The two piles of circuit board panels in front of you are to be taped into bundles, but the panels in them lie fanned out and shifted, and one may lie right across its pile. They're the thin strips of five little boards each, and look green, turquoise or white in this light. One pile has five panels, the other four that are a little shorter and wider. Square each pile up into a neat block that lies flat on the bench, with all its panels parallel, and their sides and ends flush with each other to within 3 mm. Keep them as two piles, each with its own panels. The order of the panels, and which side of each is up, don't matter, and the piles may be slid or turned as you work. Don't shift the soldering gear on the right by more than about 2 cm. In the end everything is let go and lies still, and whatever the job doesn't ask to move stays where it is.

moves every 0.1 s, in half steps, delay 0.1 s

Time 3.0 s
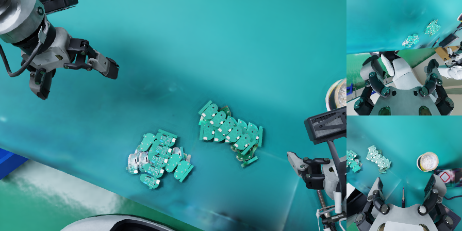C580 R558704273483575564595494532115e562679160 L465701298543583464590459514115e383644263

R464538501485464493495 L592548488466460517495
R463540504486464492495 L595550481480456521495
R461542504485462493500e538478543 L594564489488444535500e558384572
R463546504485464493500e539474547 L599586490493430548500e575410561
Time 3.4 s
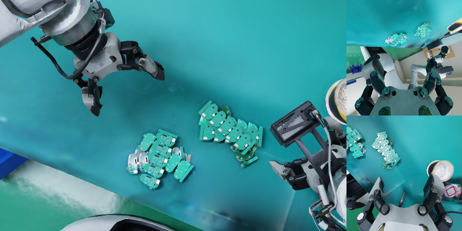C580 R550712272471582549582495557109e568676167 L483706295549575456586467538109e395640272

R467548502486464492500 L608604486497418559500e595446547
R464546501485464495500 L606614481498414567500e613468538
R465544503487468494500e516480554 L604620471498412574500e633486528
R472534506490476495500e524474546 L586616463494420573500e638496518
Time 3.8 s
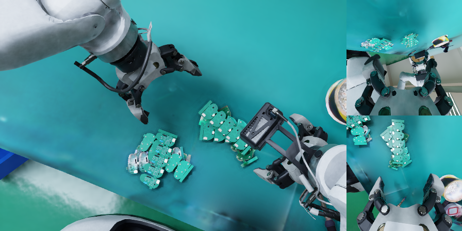C580 R543722272464588531564499577109e572672177 L500713296553580470575473561109e404635277

R482528503492478495500 L568608459491428572500e637504510
R491516504496486495500 L541588461491444561500e613504504
R490510502497492499500 L522562464493464543500e585504498
R496504501e520480512 L507528480497488520500e542502497
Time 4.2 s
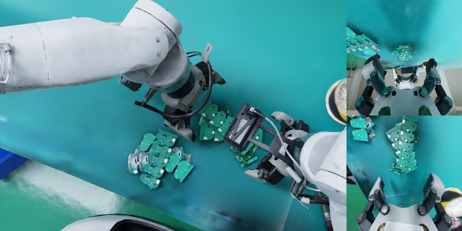C580 R539727273463590522553501585109e575669183 L511726291536592483554495584109e420635279

R498502501e521480509 L499508503
R504500500 L496502506
hold
hold
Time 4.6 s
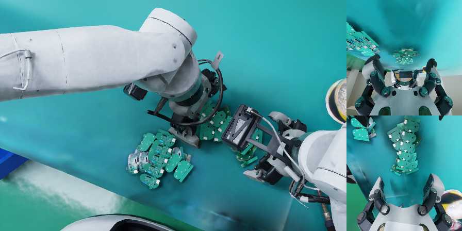C580 R539728273462590521552502585109e577667185 L512728289532593483551498586109e424635279

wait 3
R490502508 L503504497
R478506515 L508506493
R468516517 L517516489
R470526516e494496524 L522528485
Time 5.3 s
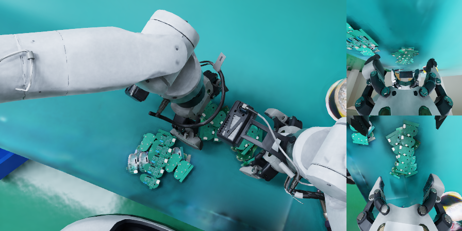C580 R536728275463590521552501585109e575668187 L513729289531593483551498586109e426636278

R475528512e500492522 L522530485
R484526508 L517528489
R491520505 L509524495
R493516503 L503520497
